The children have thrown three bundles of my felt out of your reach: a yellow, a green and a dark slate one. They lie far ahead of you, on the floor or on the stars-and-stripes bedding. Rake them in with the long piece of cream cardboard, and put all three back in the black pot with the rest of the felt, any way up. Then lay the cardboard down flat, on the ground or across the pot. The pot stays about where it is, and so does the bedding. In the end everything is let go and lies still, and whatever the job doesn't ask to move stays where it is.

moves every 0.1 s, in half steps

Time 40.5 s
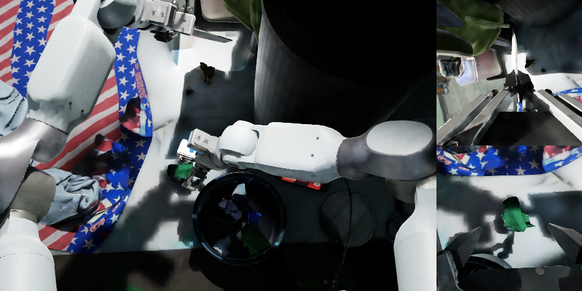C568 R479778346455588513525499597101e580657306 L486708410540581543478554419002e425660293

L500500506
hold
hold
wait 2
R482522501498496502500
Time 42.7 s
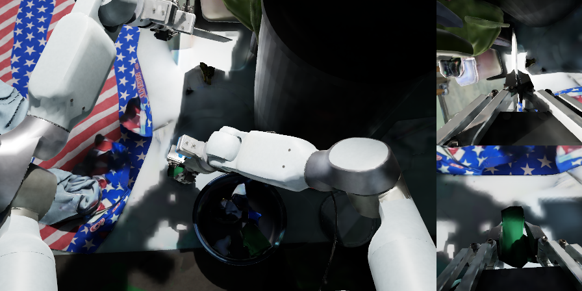C568 R472788347454588511522500598035e568666303 L485708411540581543478554419002e425659294

R503402488
R499390478
R498384470e570454510
R500380466e566452507
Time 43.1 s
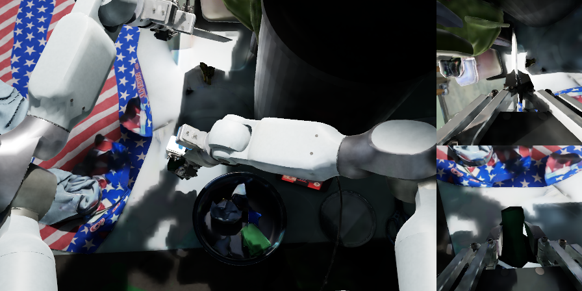C568 R474767343454588511523500597035e581657306 L485708411540581543478554419002e425659294

R495424478
R493472490
R498500494
R502502498
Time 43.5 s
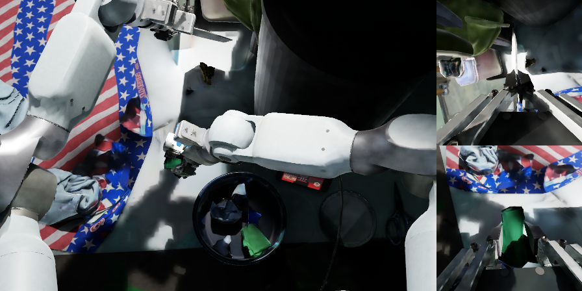C568 R473760341453588511522500598034e586653306 L485708411540581543478554419002e426659294

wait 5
R517498475500510500490 L504528508498500500499
R533496452500518500490 L507558518494502502499
R536494432498518502490 L505576520490502501499
R514490453498510502490e526484497 L497548516494498502499
